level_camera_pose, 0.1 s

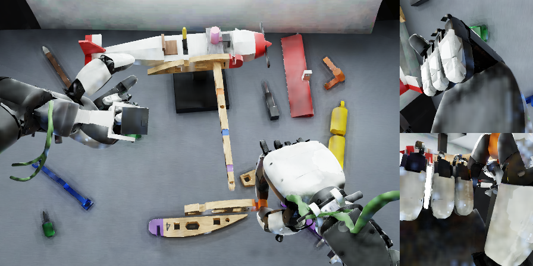R 94 642 191, -70 71 -4, 8 2 -100, 10, tips 39 89 67, 40 55 72, 25 72 4, 40 72 -9, 54 69 -26. L -119 623 418, 19 4 98, -5 100 -3, 39, tips 29 -101 70, 31 -39 71, 17 -69 6, 31 -69 -8, 46 -70 -20. Camera 745, 0 90 44, 100 0 0
R523660298430571496508502400010t500500500i500500500m500500500r500500500l500500500 L470656354519504598495600497039t500500500i500500500m500500500r500500500l500500500

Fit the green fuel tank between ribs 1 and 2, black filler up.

R522660301430571496508502400000 L467658355515507599494600494045i500499500
